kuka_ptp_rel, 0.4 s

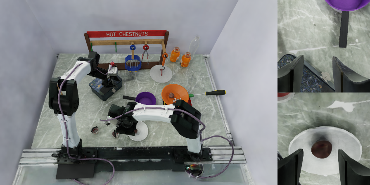R joints 68 112 78 -49 0 -13, 136 21 43, 5 12 -99, 99 -14 3, 47. L joints -10 117 92 -54 59 83, 392 108 130, -4 -87 -50, -99 10 -10, 40. Camera -175 17 953, 52 -4 -85, -2 -100 3

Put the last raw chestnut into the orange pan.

R: PTP_REL {A1 -0.14, A2 0.36, A3 -0.37, A4 0.18, A5 -0.19, A6 -0.18}
R: GRIP(46.4)
L: GRIP(40.1)
